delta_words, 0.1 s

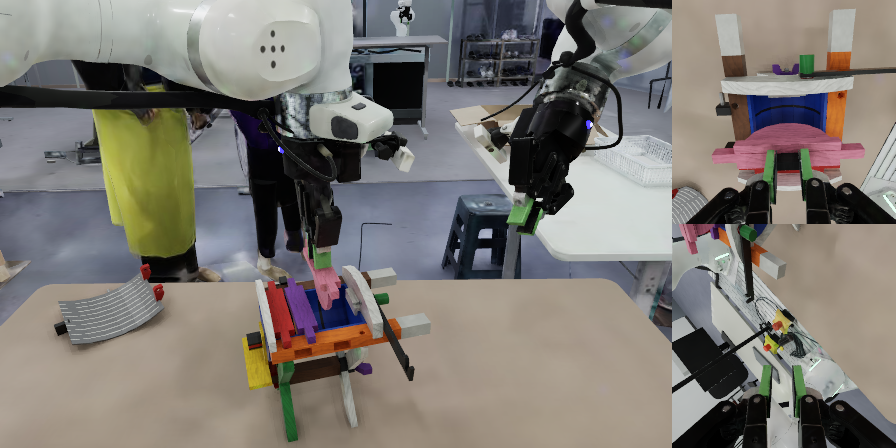R 234 279 574, -45 67 -59, 66 69 30, 21. L -28 317 566, 2 100 1, 27 1 -96, 22. Camera 567, -1 44 90, 100 2 0

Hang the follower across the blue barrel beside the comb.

R tipaway 0 close 1 L down 7 near 2 cw 1 tipleft 1 close 22
